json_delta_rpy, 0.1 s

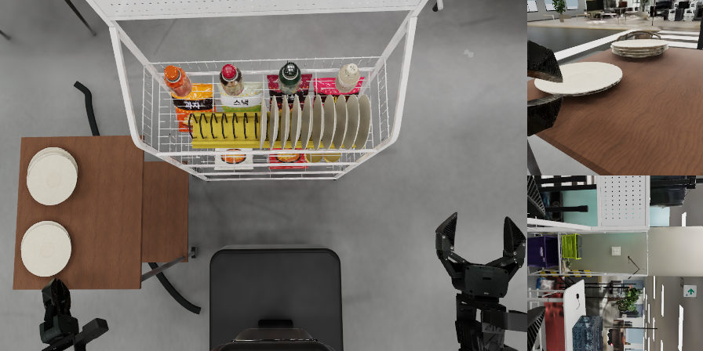R 319 -410 365, 100 -10 -1, -10 -100 0, 94. L 112 632 36, 78 41 -47, -41 -23 -88, 14. Camera 313 -10 1097, 10 3 -99, -1 -100 -4

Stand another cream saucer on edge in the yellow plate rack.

{"left": {"position": {"x": 5.3, "y": 3.5, "z": -1.8}, "grip": 0.16}}
